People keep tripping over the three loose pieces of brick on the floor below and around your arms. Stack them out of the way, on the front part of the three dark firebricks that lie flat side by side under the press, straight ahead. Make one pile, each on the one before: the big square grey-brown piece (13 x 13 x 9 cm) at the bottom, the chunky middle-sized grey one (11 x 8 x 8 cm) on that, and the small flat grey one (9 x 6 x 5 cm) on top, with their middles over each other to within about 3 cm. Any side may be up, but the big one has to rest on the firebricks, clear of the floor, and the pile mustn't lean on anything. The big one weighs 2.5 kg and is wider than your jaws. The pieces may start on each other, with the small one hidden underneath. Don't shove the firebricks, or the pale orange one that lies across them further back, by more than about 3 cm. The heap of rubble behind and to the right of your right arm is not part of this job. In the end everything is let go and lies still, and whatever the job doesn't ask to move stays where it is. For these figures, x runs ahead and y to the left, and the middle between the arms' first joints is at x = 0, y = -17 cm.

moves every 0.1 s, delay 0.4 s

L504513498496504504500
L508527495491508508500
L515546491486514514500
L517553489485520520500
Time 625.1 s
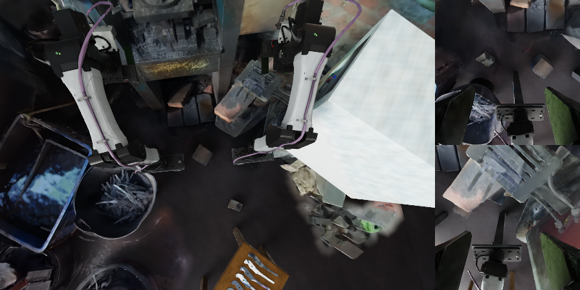C580 R564647344495590543600502509087 L428645333497588548600499507087

L517557487485523523500
L514557488486525525500
L512558489487526525500
L512559490488527524500
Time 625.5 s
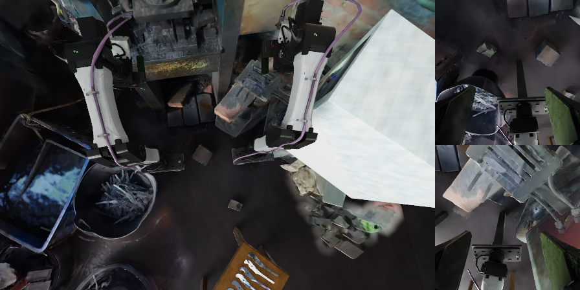C580 R564647344495590543600502509087 L432657331497594534600504497087

L512560490488527523500
L513562491487528522500
L514565490485529521500
L515566489485529519500
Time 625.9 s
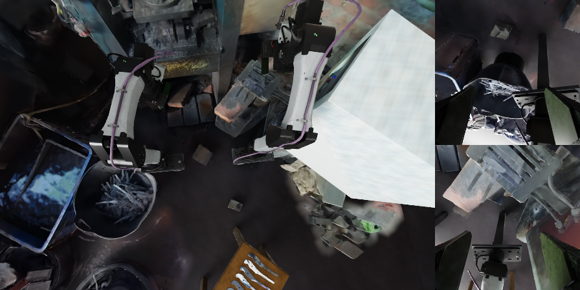C580 R564647344495590543600502509087 L441680324485598515592520467087

L516565487486530518495
L517564486487531516495
L518564484487533515495
L519564483487534514500
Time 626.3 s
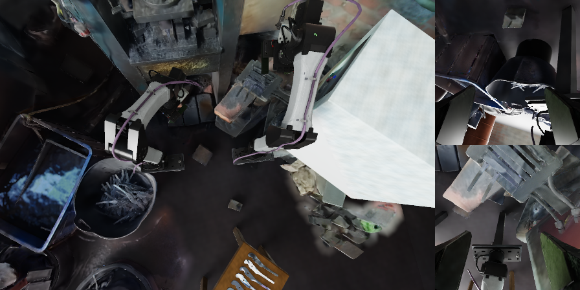C580 R564647344495590543600502509087 L448702319469595505573527437087

L522563481488535513500
L523562479489536511500
L526559475491539509500
L527556471492542507500
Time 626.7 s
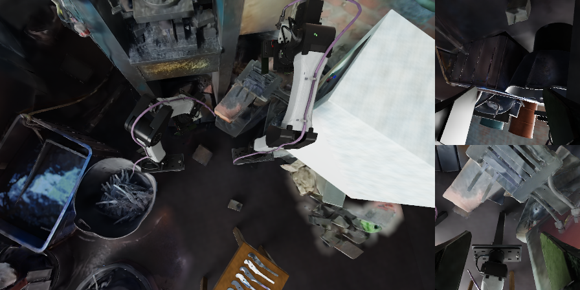C580 R564647344495590543600502509087 L455725312456590501544522413082

L530552465495546505500
L532549462496549503500
L534545459498550501500
L535543458499550499500
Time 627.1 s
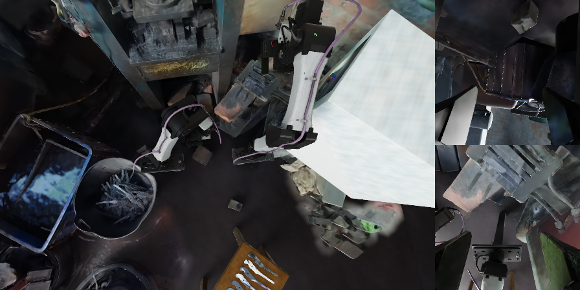C580 R564647344495590543600502509087 L464746303449586509505513401081

L535540457501549497500
L537539457502549495500
L540542458504548493500
L543545459506548491500
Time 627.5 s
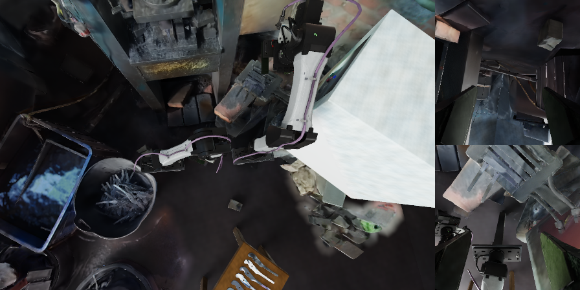C580 R564647344495590543600502509087 L476763289460586531452509413081

L536550469507539492500
L528553478507532493500
L517547494506518496500
L508539505506509498500
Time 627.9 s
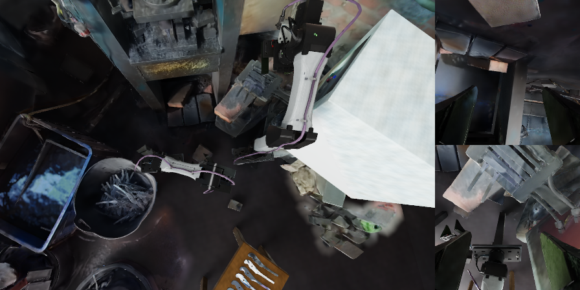C580 R564647344495590543600502509087 L488777273487588546415514449081

L504521508505504500500
L500508508505503501500
L499499508505503502500
L497497509506502502500
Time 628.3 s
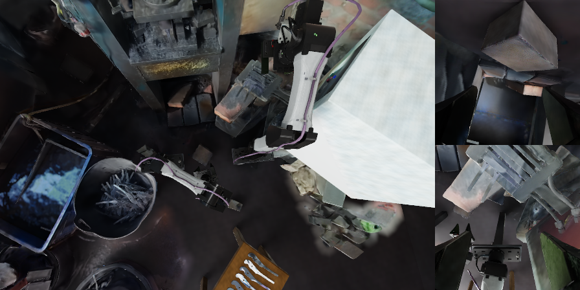C580 R564647344495590543600502509087 L496796264509587548405522477081

L495497509506502503500
L495497509506502503500
L493497509505502504500
L493498508504501504500
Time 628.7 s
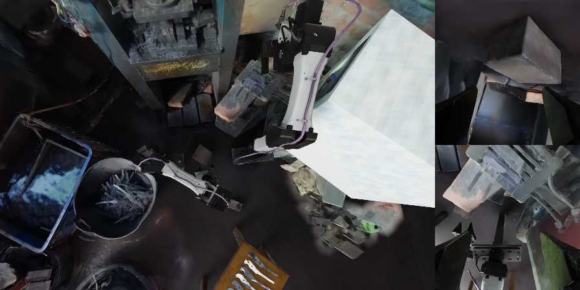C580 R564647344495590543600502509087 L498800264512587548405524478081

L494498506503501504500
L495498504502500503500
L496499503
L497499502
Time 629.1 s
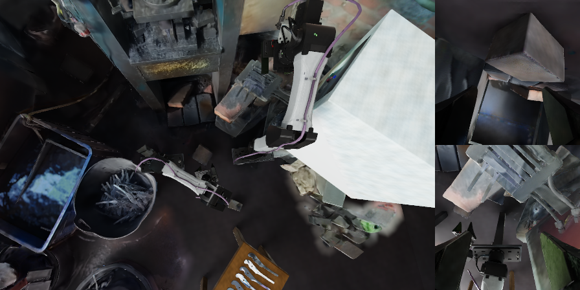C580 R564647344495590543600502509087 L498800265512586550405525481081

hold
hold
hold
hold
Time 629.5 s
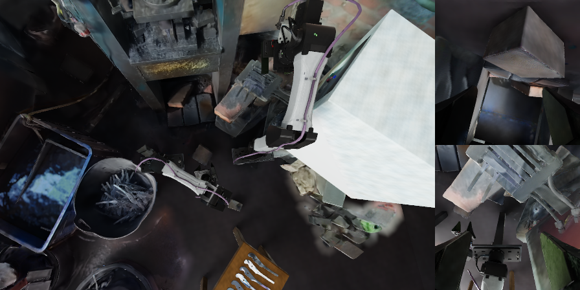C580 R564647344495590543600502509087 L496799266511585552404523482081

L501514500
L501526501
L500539503
L499542504500499499500
L499539510
L498534516
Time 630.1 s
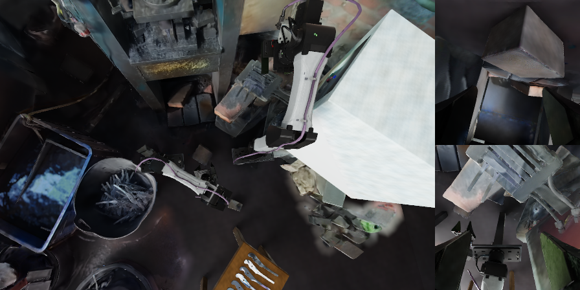C580 R564647344495590543600502509087 L496801266510585552404523481081

L499521520
L502512520499501496500
L490501519502501501500
L473494521506501508500
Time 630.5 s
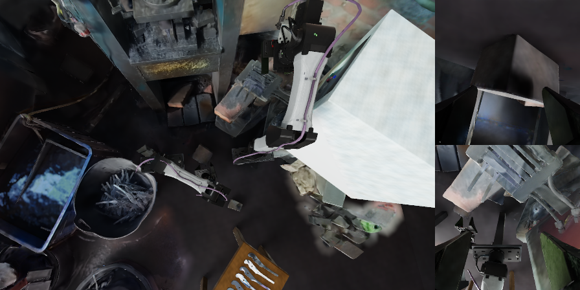C580 R564647344495590543600502509087 L494815269508585552404521480081

L456488525510501514500
L441484532513500519500
L428480538516499524500
L416477544518499529500
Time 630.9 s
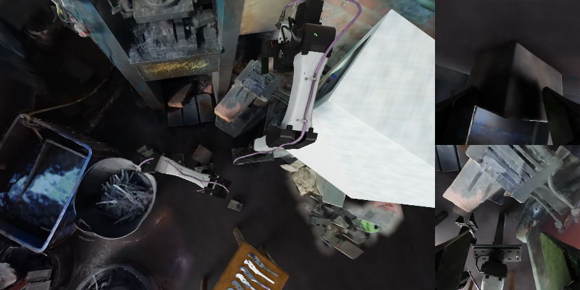C580 R564647344495590543600502509087 L495819274508585551405522479082

L414476547518499528500
L411475551518500527500
L409475554518500526500
L408475558518500525500
L408475560519498524500
L500500500500500500500
L500500500500500500500
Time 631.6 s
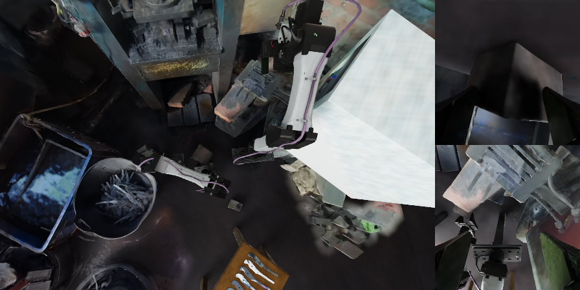C580 R564647344495590543600502509087 L494819274509586551405522480082

L499499496
L498499497
L498499498
L497499498
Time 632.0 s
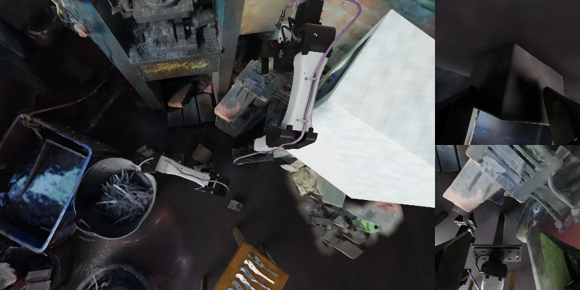C580 R564647344495590543600502509087 L494819275510586549404522482083

L498499498
L498499498
L494498502
L491498506
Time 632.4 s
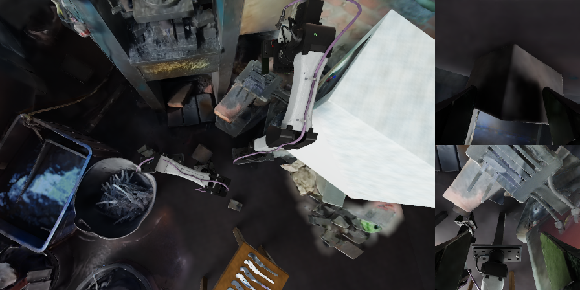C580 R564647344495590543600502509087 L494819275508586550404520481082

L474493513505498506500
L458488520509497512500
L451485523511497515500
L443483527513496517500
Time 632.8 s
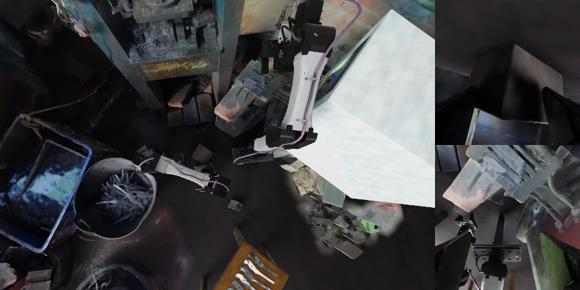C580 R564647344495590543600502509087 L494819275509586550404521481081

L437480529515496520500
L431478533517495522500
L427477536518494523500
L423476538519494524500
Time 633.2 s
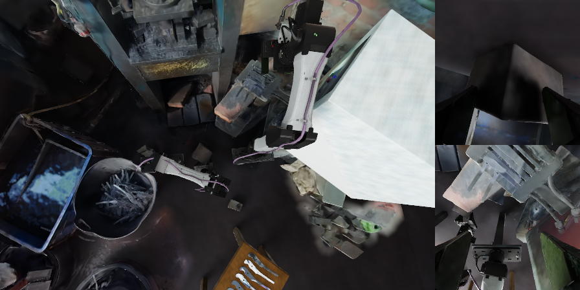C580 R564647344495590543600502509087 L494819275509586551404521482081

L423476540518493523500
L422475542518493523500
L421475543517493523500
L420475544517493522500
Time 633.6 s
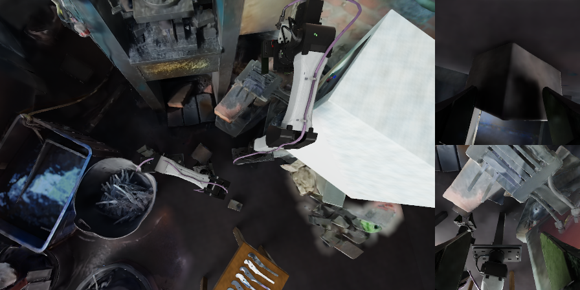C580 R564647344495590543600502509087 L493819274508585552403519484082

L419475546517493522500
L418474548517493522500
L417474549517493522500
L416474550517493522500
L415473551517494523500
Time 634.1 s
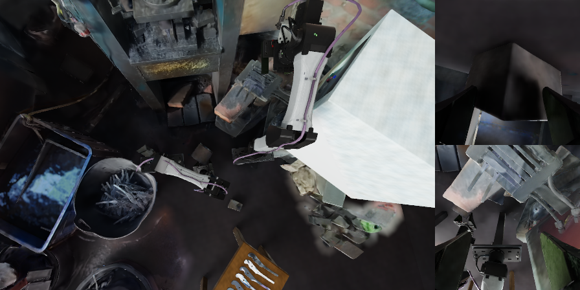C580 R564647344495590543600502509087 L492819274509585553403520485082

L413473551517494523500
L413473551518494523500
L413473552518494524500
L413473552518494524500
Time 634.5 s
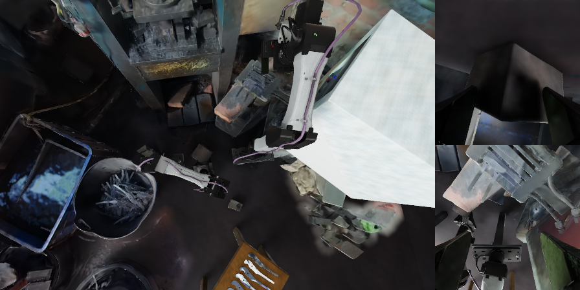C580 R564647344495590543600502509087 L493819275511585552404522484082

L412473553519494524500
L412473553519495524500
L412473552519495524506
L413473552519496524500
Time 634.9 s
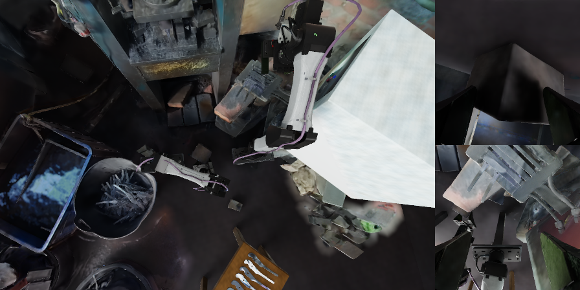C580 R564647344495590543600502509087 L493819276512585551404524483084

L413473552519496524500
L414473551520496523500
L416473550520496523500
L417473549519496523500
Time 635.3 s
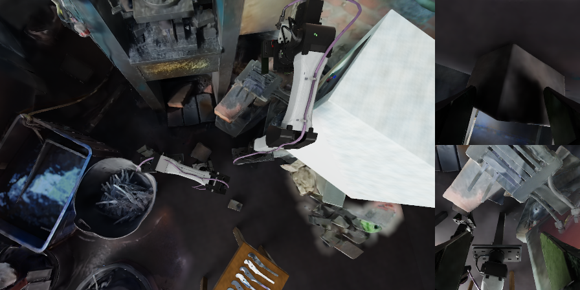C580 R564647344495590543600502509087 L492819278513585550405525482085

L418473549519495522500
L500500500500500500500
L500500500
L499500500
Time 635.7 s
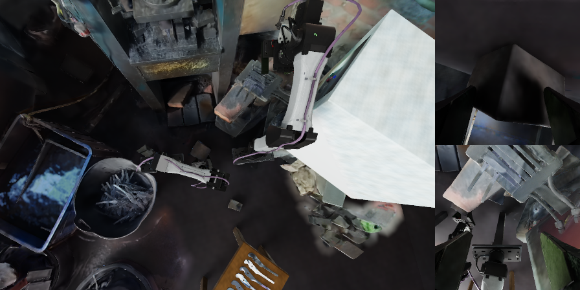C580 R564647344495590543600502509087 L491819281514585550405525482085

L497499502
L497499502
L497499503
L497499503
